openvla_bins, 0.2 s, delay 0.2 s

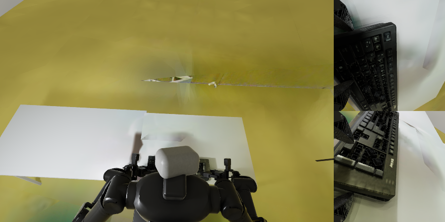R 274 454 1325, -67 3 74, 74 7 67, 92. L -94 434 1328, 67 9 74, 74 0 -67, 92. Camera 1378, 3 -56 -83

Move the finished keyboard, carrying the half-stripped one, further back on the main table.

129 125 124 128 129 128 255 128 126 123 127 127 129 255
